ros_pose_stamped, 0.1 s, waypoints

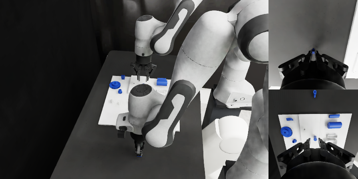R 451 -235 93, 0 3 -100, -100 -4 0, 32. L 412 192 42, 0 0 -100, 4 -100 0, 9. Camera 345 798 880, 11 -76 -64, -99 -15 0
right_pose: {position: {x: 0.4506, y: -0.2346, z: 0.0929}, orientation: {x: -0.721, y: 0.693, z: 0.010, w: 0.010}}
right_gripper: {position: 0.0321}
left_pose: {position: {x: 0.4122, y: 0.1920, z: 0.0421}, orientation: {x: 1.000, y: 0.018, z: 0.001, w: 0.002}}
left_gripper: {position: 0.0087}

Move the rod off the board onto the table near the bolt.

right_pose: {position: {x: 0.4439, y: -0.2297, z: 0.0920}, orientation: {x: -0.718, y: 0.696, z: 0.001, w: 0.000}}
right_gripper: {position: 0.0320}
left_pose: {position: {x: 0.4124, y: 0.1918, z: 0.0419}, orientation: {x: 1.000, y: 0.018, z: 0.000, w: 0.002}}
left_gripper: {position: 0.0001}
